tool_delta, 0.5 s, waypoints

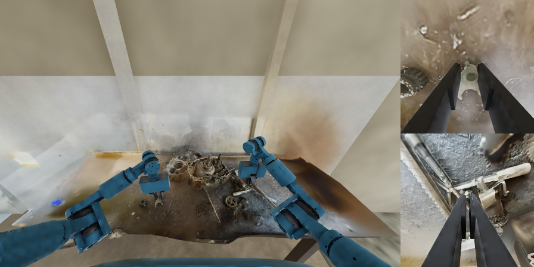R 291 637 516, 0 100 0, -100 0 -1, 3. L -238 675 451, 0 100 0, 98 0 18, 22. Base. Camera 697, 0 49 87, 100 0 0

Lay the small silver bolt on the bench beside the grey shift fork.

R511503518499500479499 L500500500500500500493 B500500500
